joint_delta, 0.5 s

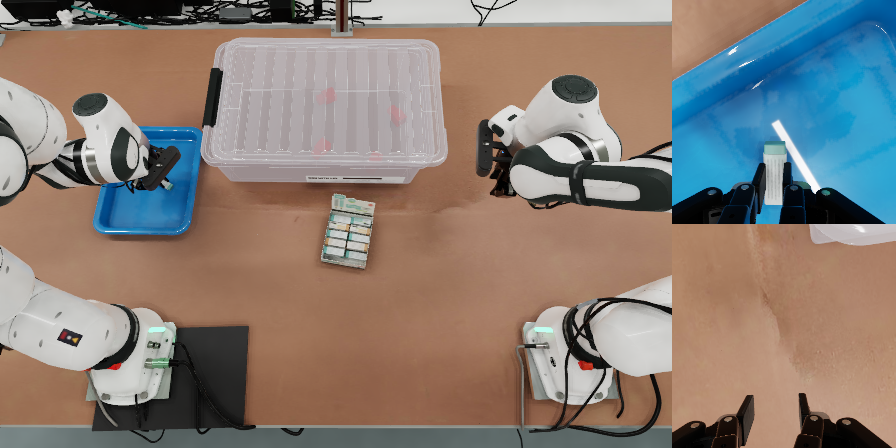R joints 26 -16 -1 -157 1 141 -57, 347 -359 152, 0 0 -100, 99 -13 0, 42. L joints -22 12 18 -152 -10 163 126, 422 522 24, 0 0 -100, -87 49 1, 18. Camera -82 21 1040, 35 1 -94, 0 -100 -1

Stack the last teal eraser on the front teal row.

R500500500500500500500499 L469348518450638404354483
